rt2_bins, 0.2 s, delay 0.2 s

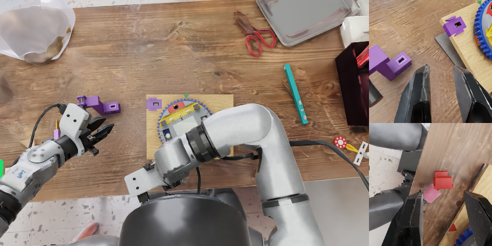R 138 62 76, -7 18 -98, 94 35 0, 39. L 268 190 130, 58 -56 -59, -60 -78 14, 23. Camera 106 9 737, 24 -1 -97, -5 -100 0

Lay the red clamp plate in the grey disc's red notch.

0 128 128 128 128 128 128 127 128 128 128 128 128 128 177
